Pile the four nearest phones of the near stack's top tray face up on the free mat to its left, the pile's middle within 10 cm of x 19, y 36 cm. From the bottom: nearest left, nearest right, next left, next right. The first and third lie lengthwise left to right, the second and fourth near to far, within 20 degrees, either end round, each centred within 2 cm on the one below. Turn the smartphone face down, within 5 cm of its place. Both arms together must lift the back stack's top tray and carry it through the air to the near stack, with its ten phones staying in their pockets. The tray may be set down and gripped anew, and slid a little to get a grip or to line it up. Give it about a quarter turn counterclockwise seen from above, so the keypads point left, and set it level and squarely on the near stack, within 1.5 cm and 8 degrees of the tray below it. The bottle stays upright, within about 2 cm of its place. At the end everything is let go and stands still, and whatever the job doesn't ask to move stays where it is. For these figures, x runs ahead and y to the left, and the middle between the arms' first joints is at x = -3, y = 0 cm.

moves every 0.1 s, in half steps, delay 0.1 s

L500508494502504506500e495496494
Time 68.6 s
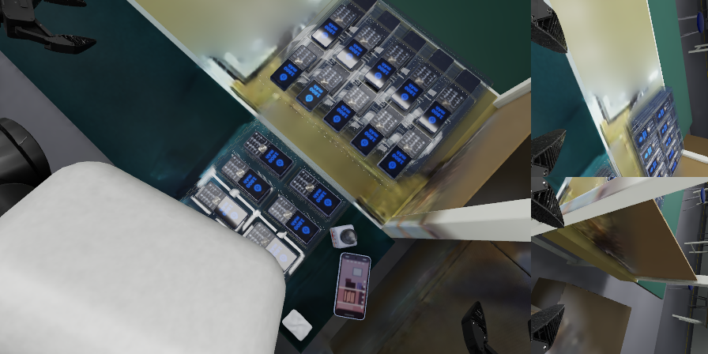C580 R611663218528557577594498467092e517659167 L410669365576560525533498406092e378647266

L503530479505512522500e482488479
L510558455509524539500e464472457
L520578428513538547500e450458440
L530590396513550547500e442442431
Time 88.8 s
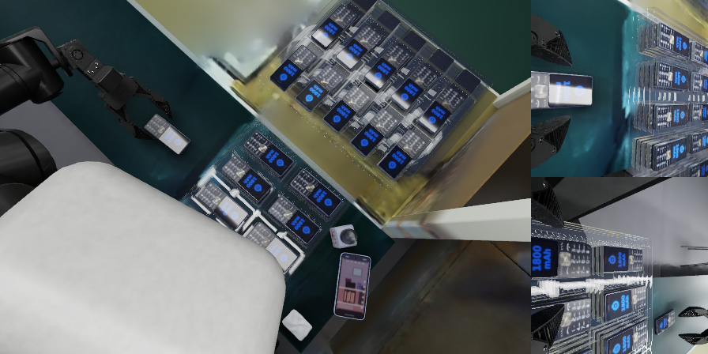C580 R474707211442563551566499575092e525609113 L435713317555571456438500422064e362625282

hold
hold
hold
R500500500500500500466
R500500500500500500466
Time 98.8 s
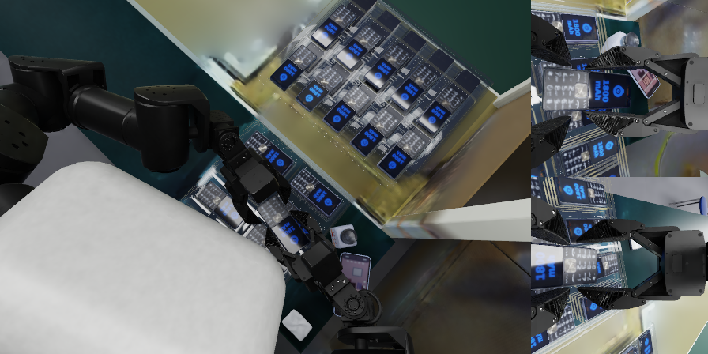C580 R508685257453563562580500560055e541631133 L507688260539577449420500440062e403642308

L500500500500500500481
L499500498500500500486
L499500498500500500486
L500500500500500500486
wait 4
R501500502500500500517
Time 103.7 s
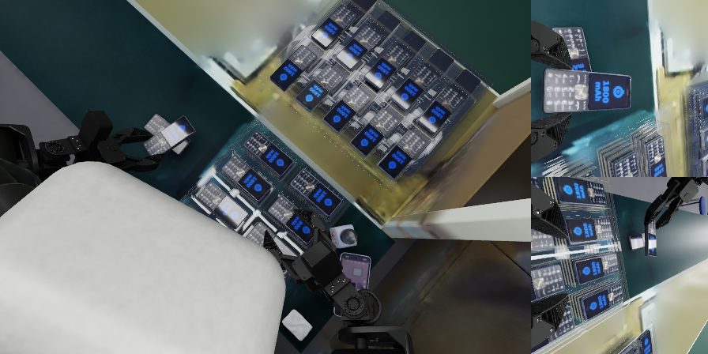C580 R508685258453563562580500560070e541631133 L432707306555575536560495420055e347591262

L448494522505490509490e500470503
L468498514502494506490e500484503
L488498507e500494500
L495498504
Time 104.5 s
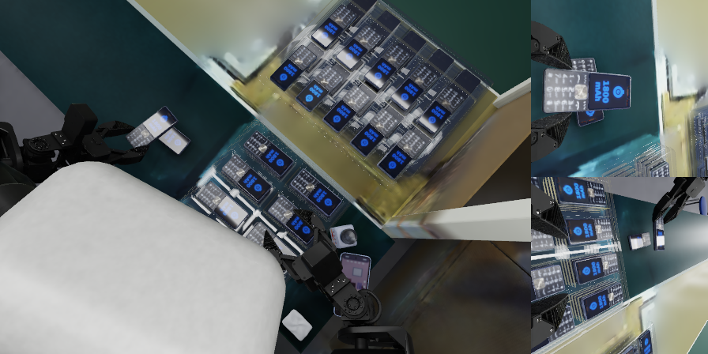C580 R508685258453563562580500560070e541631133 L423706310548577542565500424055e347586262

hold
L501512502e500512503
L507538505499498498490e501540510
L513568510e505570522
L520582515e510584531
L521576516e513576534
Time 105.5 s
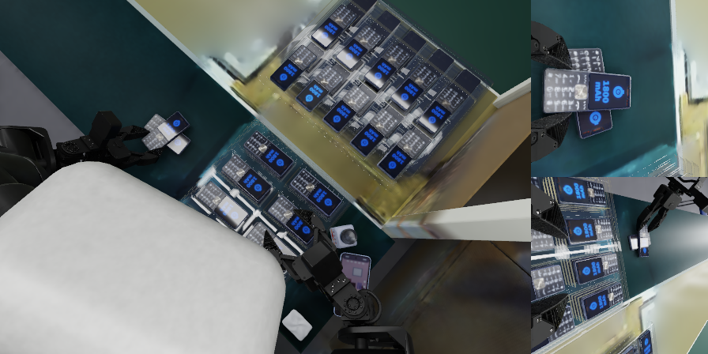C580 R508685258453563562580500560070e541631133 L427724313548577542566500425055e349602268

hold
hold
L500502500502502499514
L500502500502502499510
L500500500500500500508
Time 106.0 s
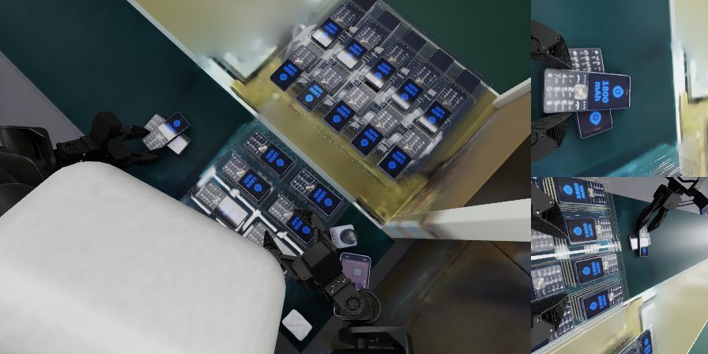C580 R508685258453563562580500560070e541631133 L427724313548577542565500424059e349603269

hold
L501486502
L500476500
L500470500
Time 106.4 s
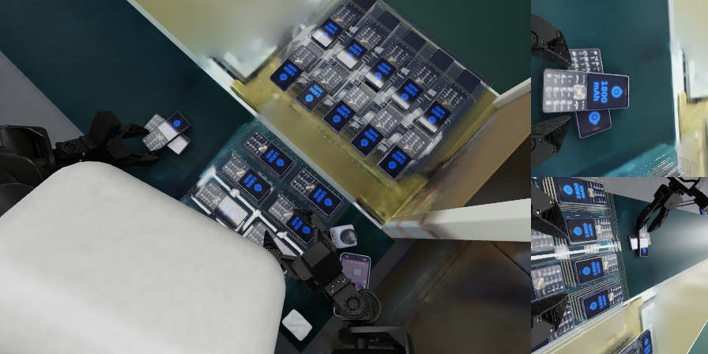C580 R508685258453563562580500560070e541631133 L427722313548577542565500424064e349601269

L499470498
L499472498
L499486498
L497496500
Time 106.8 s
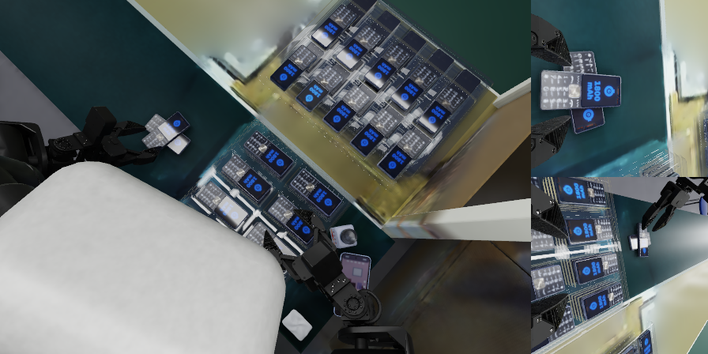C580 R508685258453563562580500560070e541631133 L427717313548577542565500424064e348597269

hold
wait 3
L506498495499502498500e500500500
L529496481499512496500e500504497
L557490462499524490500e502510496
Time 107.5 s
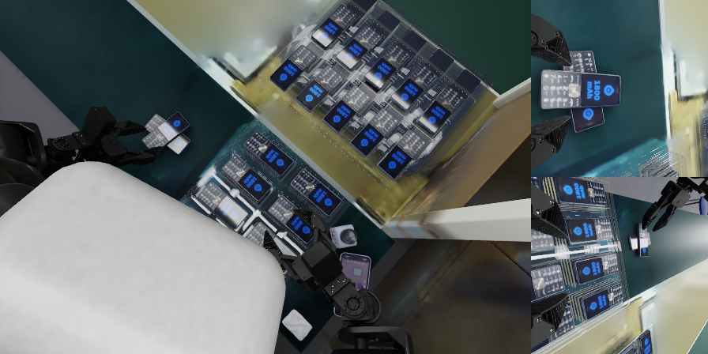C580 R508685258453563562580500560070e541631133 L428716312550577541564500423064e348597269

L582482442498536486500e502516493
L596476422499546483500e502520493
L600472408499552483500e504526492
L596472391499558483500e505530491
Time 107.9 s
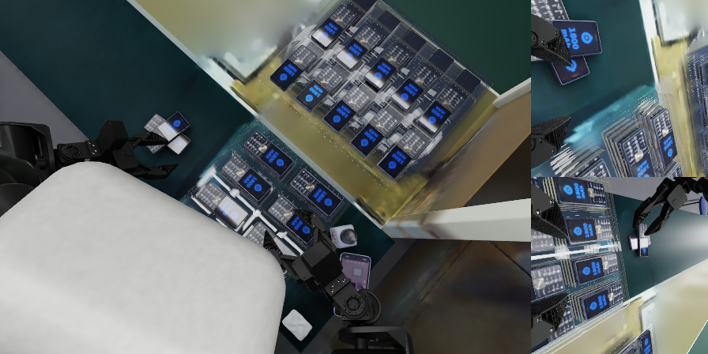C580 R508685258453563562580500560070e541631133 L445713299566571523538494408064e348600268

L587470383500562484500e506532492
L573472379500564487500e508534494
L559474383502564490500e509534492
L539480394506562495500e509534492
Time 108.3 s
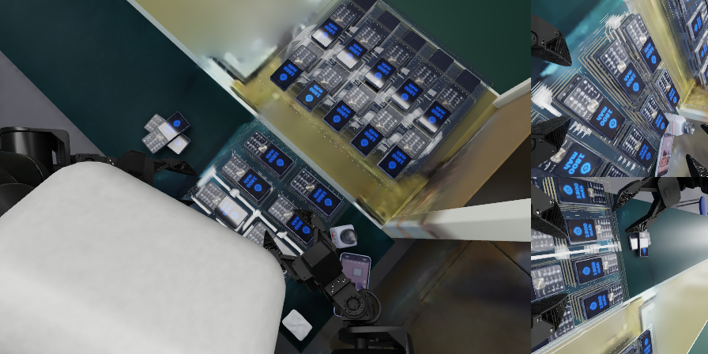C580 R508685258453563562580500560070e541631133 L460708274575565489492492401064e350606266

L522488405507558496500e510532494
L511492420508552501500e510532497
L501498436510546502500e510528497
L498498454508538504500e510526497
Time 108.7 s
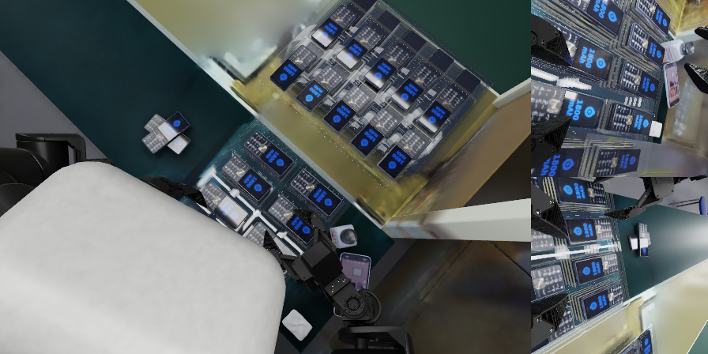C580 R508685258453563562580500560070e541631133 L463706255564567463452497412064e352612265

L494502468508530504500e509522498
L497500481507522502500e507516499
L498498488504514502500e504512499
L503498497e502506499
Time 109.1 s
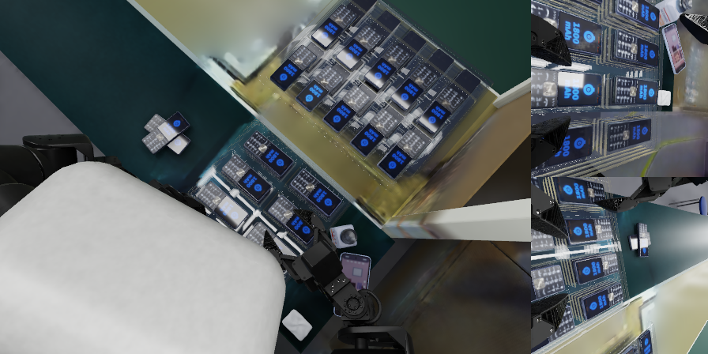C580 R508685258453563562580500560070e541631133 L461707249554571454435500424064e353615265

L504498499
hold
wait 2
L503516500e504510499
L504546502500496500500e512528498
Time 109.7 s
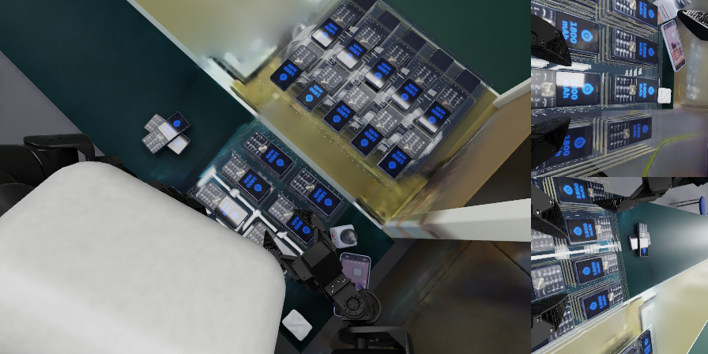C580 R508685258453563562580500560070e541631133 L461707249553571454434500425064e353616265

L501556502e514530498
L500534500e508518501
L502510499
hold
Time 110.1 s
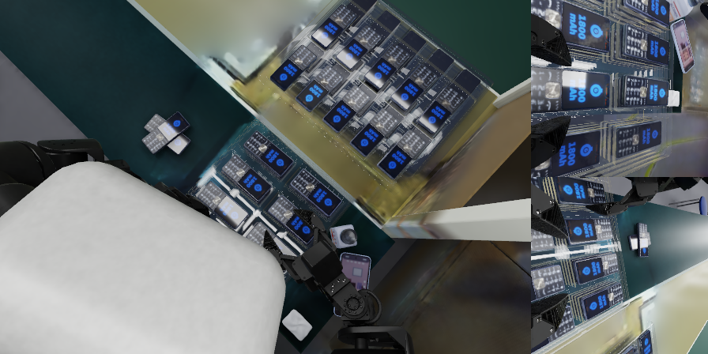C580 R508685258453563562580500560070e541631133 L462714249554571454436500423064e355620265

hold
hold
hold
L498500501500500500476
L500500500500500500476
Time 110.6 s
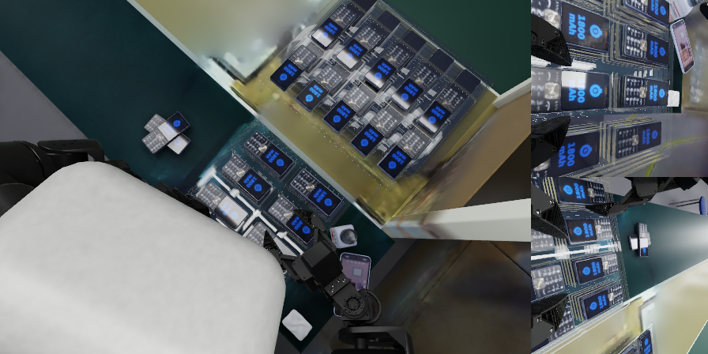C580 R508685258453563562580500560070e541631133 L462714249554571455436500423062e355620265

L498500501500500500481
L498500501500500500486
L498500501500500500486
L500500500500500500486
L500488500
L500476500
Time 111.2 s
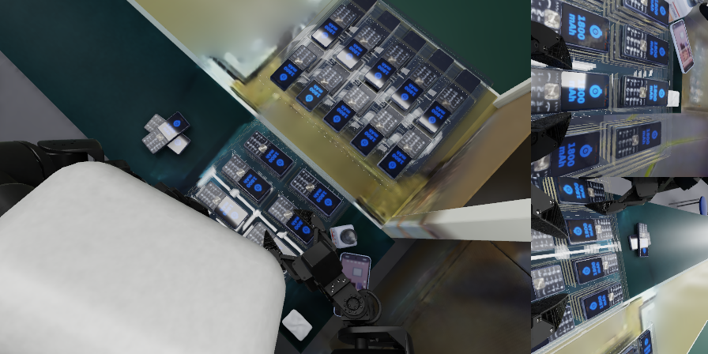C580 R508685258453563562580500560070e541631133 L462714249554571455436500423055e355620265

L502468499
L502468499
L500468500
L500466500
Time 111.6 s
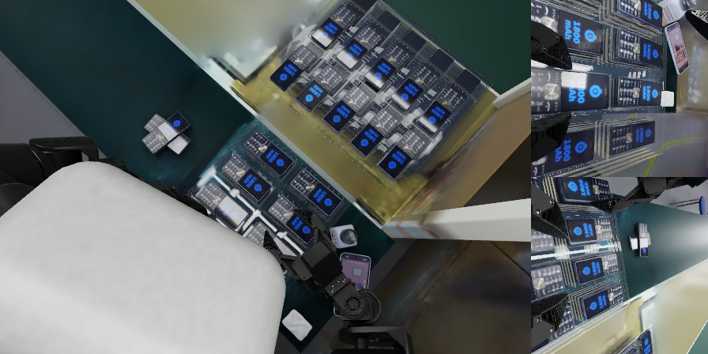C580 R508685258453563562580500560070e541631133 L462709249554571455436500423055e354617265

L500476497
L500488497
L499496498
hold
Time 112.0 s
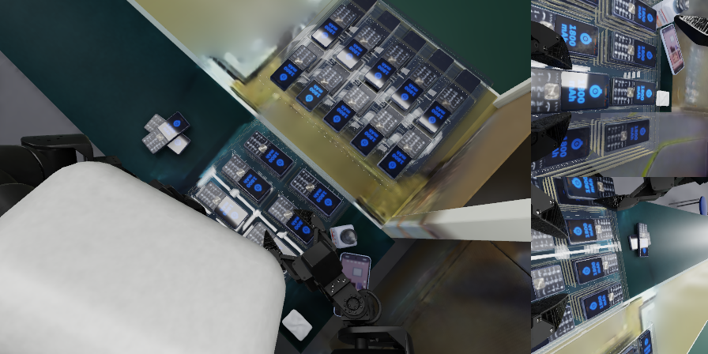C580 R508685258453563562580500560070e541631133 L462705249554571455436500423055e353615264

L502496499
L502496499
hold
hold
